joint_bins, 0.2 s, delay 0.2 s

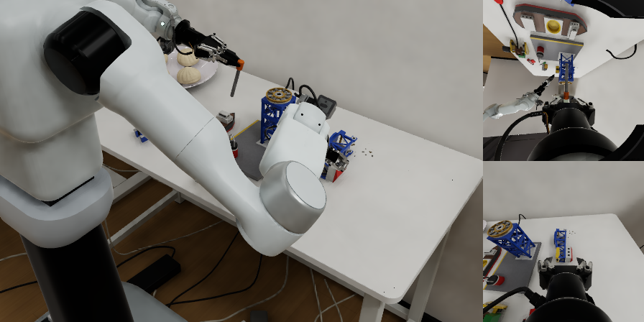R joints -46 35 -6 95 79 -30 24, 559 -309 73, 65 12 -75, 3 -99 -13, 82. L joints -20 -57 91 -61 92 24 -48, 597 3 228, 16 -95 -26, 99 17 0, 17. Camera -436 -816 919, 62 49 -61, 62 -79 0

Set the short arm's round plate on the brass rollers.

139 135 116 113 126 133 126 236 128 128 128 128 128 128 128 0
